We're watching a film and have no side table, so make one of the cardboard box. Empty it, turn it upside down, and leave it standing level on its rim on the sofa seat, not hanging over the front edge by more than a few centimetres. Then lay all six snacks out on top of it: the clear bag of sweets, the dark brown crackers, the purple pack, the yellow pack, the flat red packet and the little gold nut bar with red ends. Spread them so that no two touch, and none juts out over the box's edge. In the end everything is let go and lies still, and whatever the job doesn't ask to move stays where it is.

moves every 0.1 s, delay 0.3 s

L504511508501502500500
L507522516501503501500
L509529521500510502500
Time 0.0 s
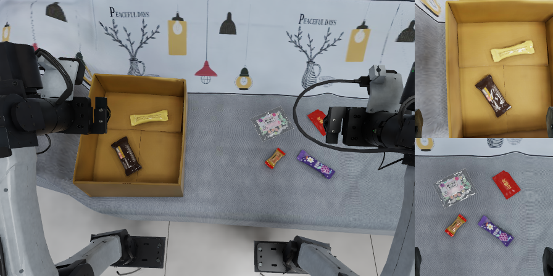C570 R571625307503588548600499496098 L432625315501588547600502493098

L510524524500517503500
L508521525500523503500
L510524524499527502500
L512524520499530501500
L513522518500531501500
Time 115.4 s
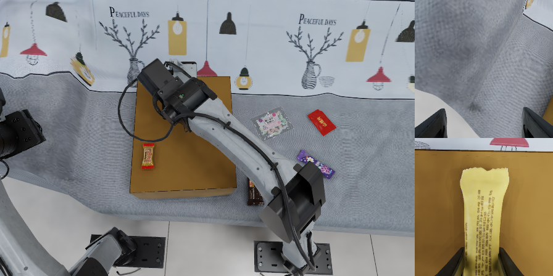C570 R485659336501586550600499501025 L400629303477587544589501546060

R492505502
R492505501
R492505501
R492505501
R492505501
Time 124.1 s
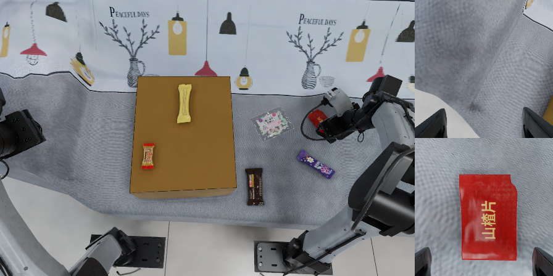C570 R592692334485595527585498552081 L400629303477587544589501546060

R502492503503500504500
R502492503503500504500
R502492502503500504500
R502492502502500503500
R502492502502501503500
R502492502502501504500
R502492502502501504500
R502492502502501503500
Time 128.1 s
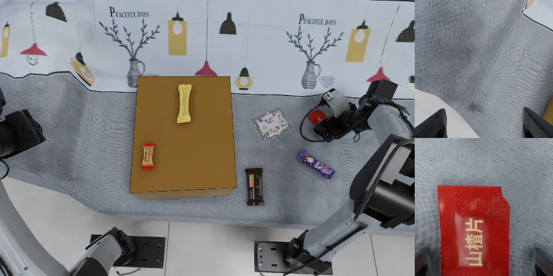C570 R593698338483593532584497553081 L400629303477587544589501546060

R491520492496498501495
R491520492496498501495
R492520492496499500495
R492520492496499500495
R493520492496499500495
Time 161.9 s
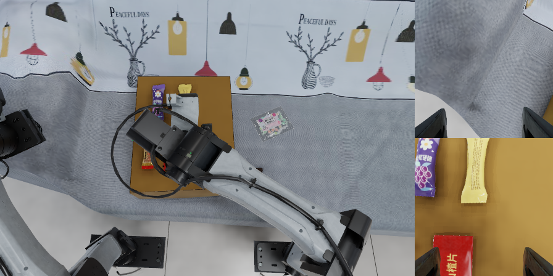C570 R488646310497582557600500505067 L400629303477587544589501546060

R533513473496499502500
R533513473495499501500
R534514473495499501500
R536516473494500499500
R539518472493501497500
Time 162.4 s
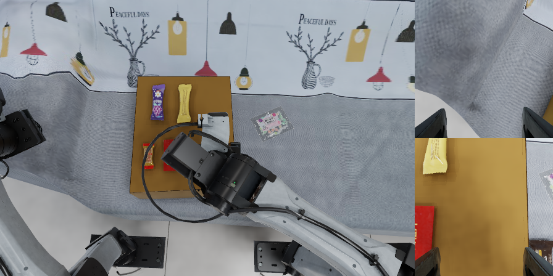C570 R502648300497582557600501504067 L400629303477587544589501546060

R540519471492501496500
R543521469491501495500
R545522467491501495500
R546522467491501495500
R542530469491501496500
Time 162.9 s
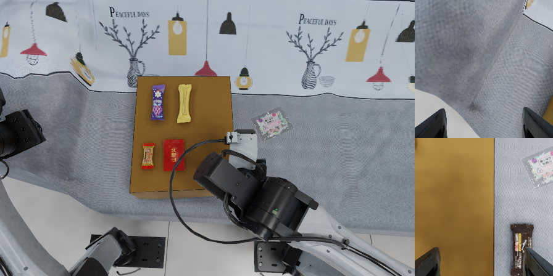C570 R515650291496582556600503503067 L400629303477587544589501546060

R539538472492502496500
R534542474492501497500
R522547481492501497500
R511549488493500498500
R502550493494499499500
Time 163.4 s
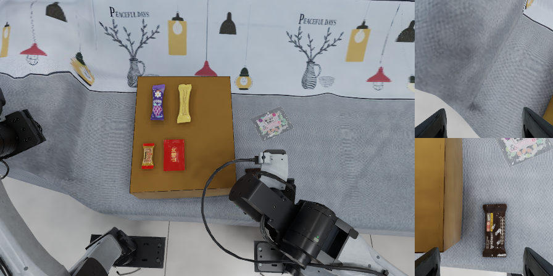C570 R530657282498584555600502500067 L400629303477587544589501546060

R497537497496499501500
R495530499497499502500
R495526500498499502500
R497528498497499501500
R498526497497499501500
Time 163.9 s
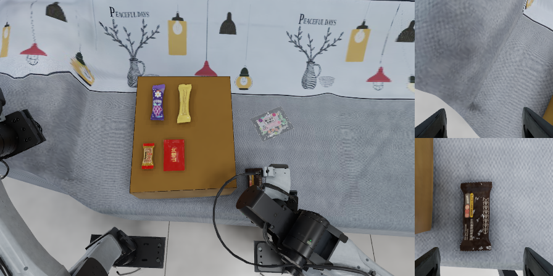C570 R535672278502586551600498499067 L400629303477587544589501546060

R498523498497499501500
R498520498497499501500
R498519497497499501500
R498518496497499501500
R499519496497499500500
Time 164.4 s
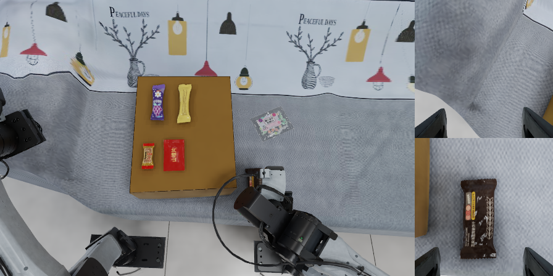C570 R535679279502586551600499498067 L400629303477587544589501546060

R500519495497499500500
R500516495497498500500
R500513495497498500500
R499510496497498500500
R500510495496499500500
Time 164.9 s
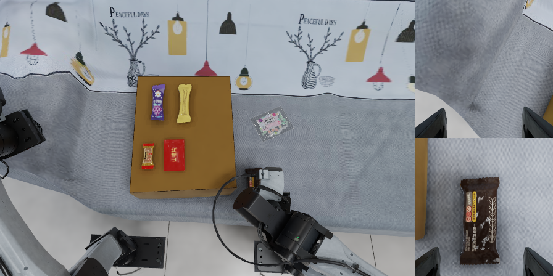C570 R534682279501586552600500498067 L400629303477587544589501546060

R501510495496499499500
R501510494496499500500
R501510494496499500500
R501510494496499500500
R501511494496498499500
R501510494496498499500
R501509495496499499500
R500507496497499500500
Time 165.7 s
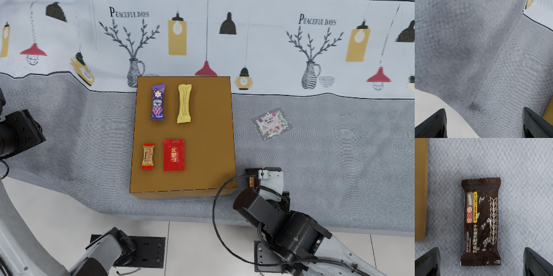C570 R534682280500585552600501498067 L400629303477587544589501546060

R500507496497499500500
R501507496497499500500
R501507496497499499500
R501507496
R501507496
R501507496
R501507496
R501507496
R501507497
R501505497
R500502499
hold
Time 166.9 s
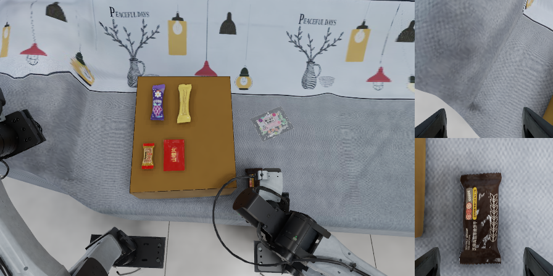C570 R534684279501586550600500499067 L400629303477587544589501546060

hold
R501507502499495500509
R502514503499490500509
R502521506500484500500
R498520508501479501500
R493511509502481502500
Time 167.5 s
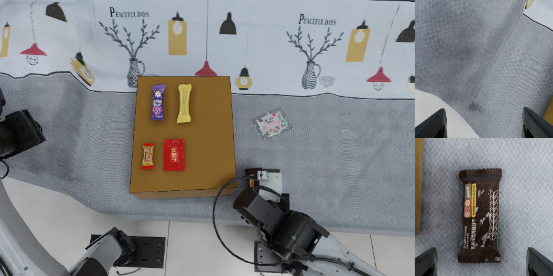C570 R535686279501588548600499500073 L400629303477587544589501546060

R489507511503484503500
R487505512504488503500
R490505510503492502500
R491504509503495502500
R493504509502497502500
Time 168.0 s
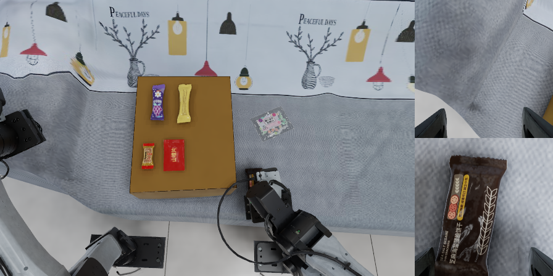C570 R537694280494589546599498515076 L400629303477587544589501546060

R494505508502498502500
R495506507502498502500
R495506507502498502500
R495504506502498502500
R496501505502498502500
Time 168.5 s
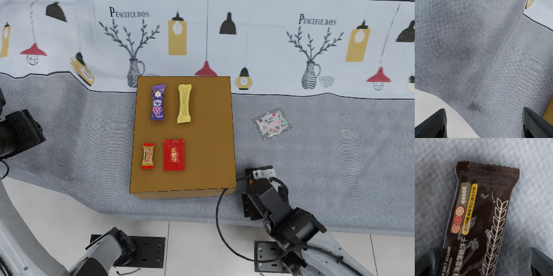C570 R535697283492588547598499519076 L400629303477587544589501546060

R497501502
R498501501500499501495
R499501500500499501495
R499501500500499501492
R499501500500499501492
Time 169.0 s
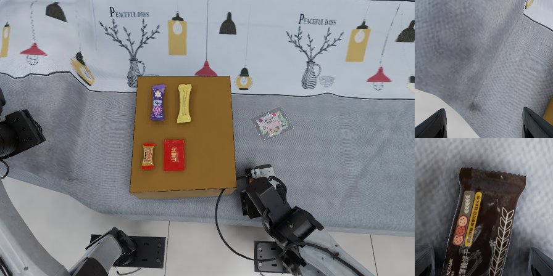C570 R534698284491587548598500519075 L400629303477587544589501546060

R499502499500499500492
R499502499500499500492
R499502499500499500492
R499501499500499500492
R499501499499499500492
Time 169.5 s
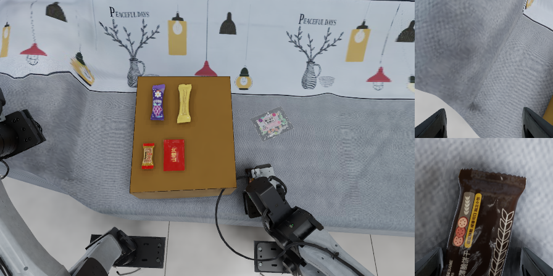C570 R534698284491587549598500519059 L400629303477587544589501546060

R499501499499499500492
R499501499499499500492
R499501498499499500492
R499501498499499500492
R499501498499499500492
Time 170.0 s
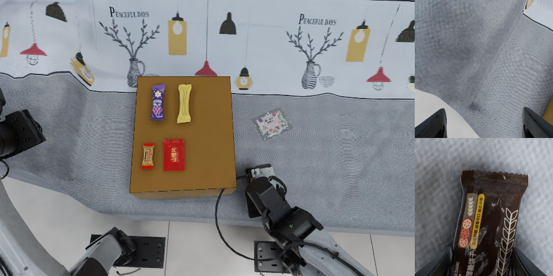C570 R534698285491587549598500519046 L400629303477587544589501546060

R499501498499499500492
R499501498499499500495
R500501498499499500495
R500501498499499500506
R500501498
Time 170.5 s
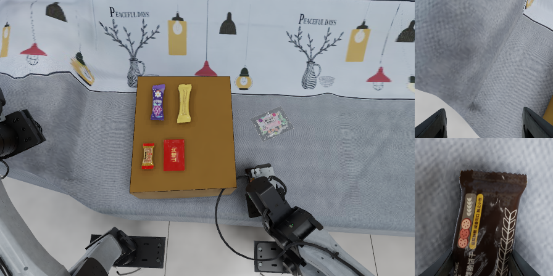C570 R534698285491587549598500519041 L400629303477587544589501546060

R500501498
R500501498
R500501498
R500501498
R500501498
R500502498
R500502498
R500501499
R500501499
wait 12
R500487499
R500473500500500501500
R500452500
R502435502
R503425502503501500500
R506427498
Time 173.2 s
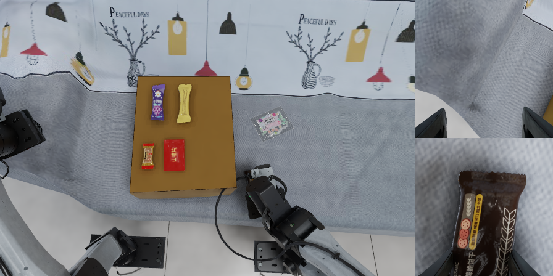C570 R534696283490588546598500521041 L400629303477587544589501546060

R505433500498503496500
R502436506496503494500
R496449517497505495500
R492464525499507496500
R491474527502509498500
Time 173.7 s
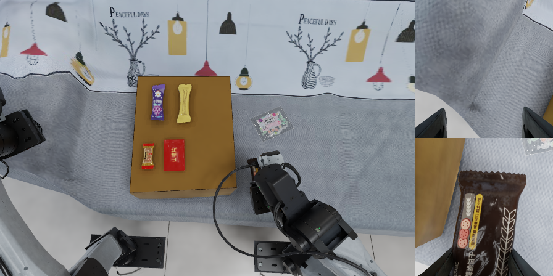C570 R532666286487587548598502522041 L400629303477587544589501546060

R489476533506510501500
R485474539510510503500
R483475543512510503500
R480476550513510503500
R477476554514511504500
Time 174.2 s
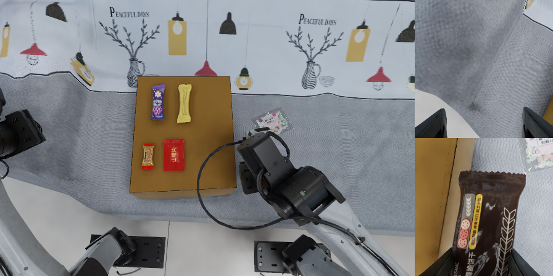C570 R526660294493591541598499519041 L400629303477587544589501546060

R477477554514511504500
R477477554513511503500
R477475554512511502500
R477475554511511502500
R478474553511510501500
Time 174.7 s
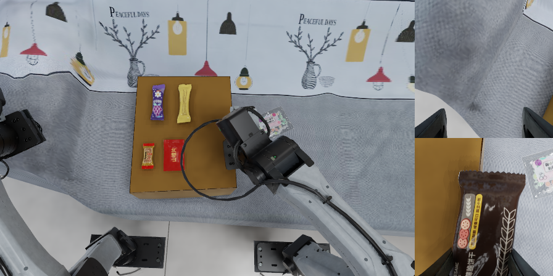C570 R518660307495591542599499513041 L400629303477587544589501546060

R479474551510509501500
R482474548509509500500
R492479533508508500500
R498490525506507498500
R501498521506506498500
